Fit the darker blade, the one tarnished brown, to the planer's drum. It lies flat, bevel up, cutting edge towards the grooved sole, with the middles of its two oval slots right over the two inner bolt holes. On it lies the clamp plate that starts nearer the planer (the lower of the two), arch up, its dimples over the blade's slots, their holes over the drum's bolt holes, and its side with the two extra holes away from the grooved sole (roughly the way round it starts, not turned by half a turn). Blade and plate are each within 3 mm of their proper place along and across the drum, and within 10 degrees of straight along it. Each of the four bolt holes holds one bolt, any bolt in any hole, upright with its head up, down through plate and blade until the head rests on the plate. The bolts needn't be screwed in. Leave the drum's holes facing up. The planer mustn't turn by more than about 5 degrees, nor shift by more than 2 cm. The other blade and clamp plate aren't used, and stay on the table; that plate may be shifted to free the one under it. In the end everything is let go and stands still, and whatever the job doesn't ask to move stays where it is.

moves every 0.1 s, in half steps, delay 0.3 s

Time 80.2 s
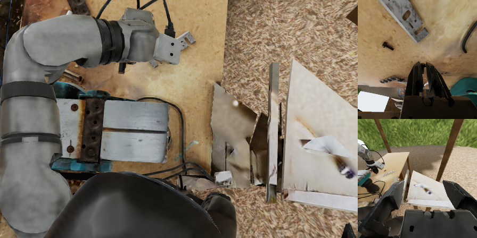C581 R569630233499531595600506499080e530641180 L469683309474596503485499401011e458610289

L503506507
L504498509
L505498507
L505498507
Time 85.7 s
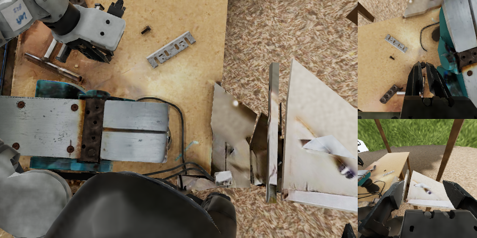C581 R569630233499531595600506499080e530641180 L465655298540588476460493409011e427596273

L494478392481516456490
L495482411485510465490
L494484424488508470490
L495496448492504480490
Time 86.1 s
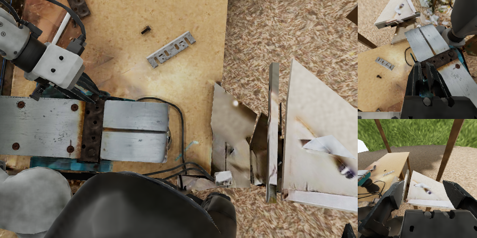C581 R569630233499531595600506499080e530641180 L462650279562568461448498414011e420595261

L498506464492502486490
L500508480495500493490
L500506489
L498502496
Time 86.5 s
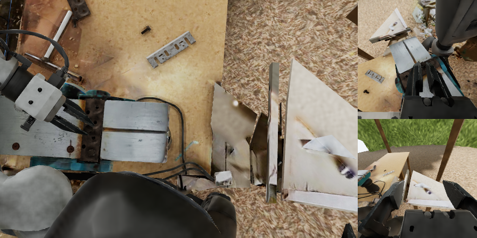C581 R569630233499531595600506499080e530641180 L462649267569556454444501417011e418594258

hold
hold
hold
hold
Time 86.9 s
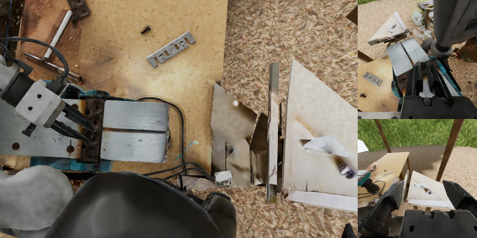C581 R569630233499531595600506499080e530641180 L462650266570554453443502418011e418594258

hold
hold
hold
hold
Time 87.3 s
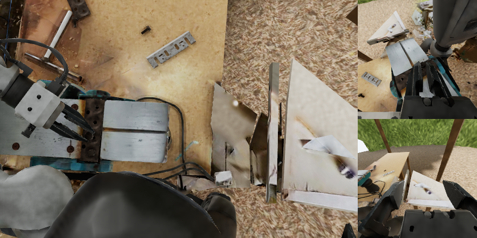C581 R569630233499531595600506499080e530641180 L462650265570554453443501418011e418594258

hold
L500504500
L500506500
L500506500
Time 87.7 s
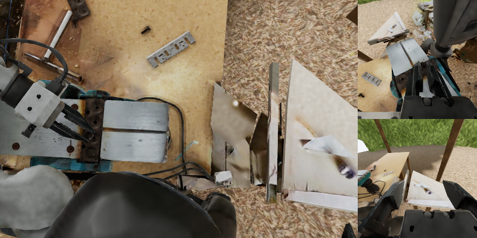C581 R569630233499531595600506499080e530641180 L462650265570553453444501417011e419594258

L498508501499498498490
L498510501
L497508499
hold
